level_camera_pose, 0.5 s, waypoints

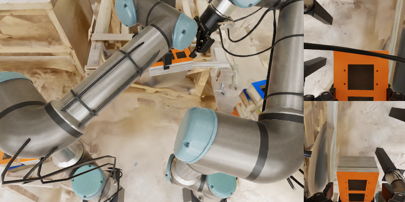R 140 486 550, -47 88 -10, 18 -2 -98, 88. L 51 533 531, 7 100 -5, -18 6 98, 78. Camera 937, 0 84 54, 100 0 0
R535622388453588490518498402088 L513633383507600495482506598078

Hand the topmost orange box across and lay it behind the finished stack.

R529633386456589489518497402088 L513633383506600496481505598060
